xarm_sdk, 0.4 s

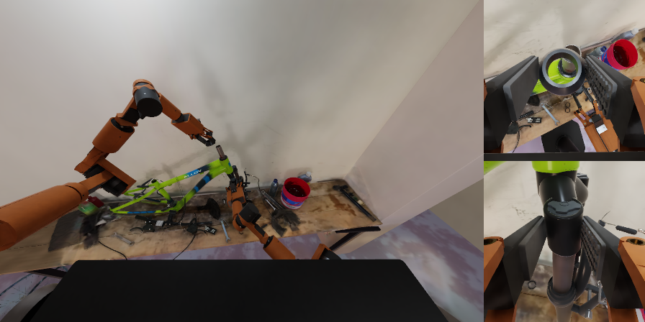R 578 43 418, 93 11 -36, 21 -95 25, 32. L 614 158 685, 46 -34 -82, -26 -93 24, 44. Base. Camera 53 0 1054, 75 -1 -66, 0 -100 1
right.set_servo_cartesian([578.2, 42.6, 417.6, 145.5, -64.0, 44.3])
right.set_gripper_position(375)
left.set_servo_cartesian([614.5, 157.5, 685.2, 163.7, -31.2, -7.0])
left.set_gripper_position(516)
base.move(0.0, 0.0, 0.0)

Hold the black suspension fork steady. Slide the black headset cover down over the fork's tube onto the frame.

right.set_servo_cartesian([578.0, 42.8, 417.5, 145.5, -64.0, 44.2])
right.set_gripper_position(271)
left.set_servo_cartesian([642.4, 140.7, 677.6, 162.8, -30.9, -5.6])
left.set_gripper_position(386)
